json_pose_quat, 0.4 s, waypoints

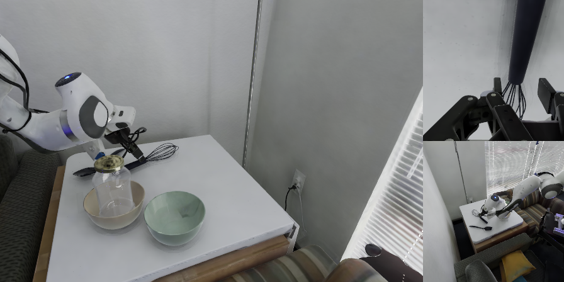R 809 243 54, 50 -5 -86, 25 97 9, 44. Camera 324 -347 498, 76 46 -46, 54 -84 5
{"arm": {"position": [0.809, 0.243, 0.054], "rotation": [0.261, 0.131, 0.956, 0.011], "gripper": 0.044}}

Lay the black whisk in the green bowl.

{"arm": {"position": [0.816, 0.246, 0.026], "rotation": [0.258, 0.112, 0.959, 0.016], "gripper": 0.045}}
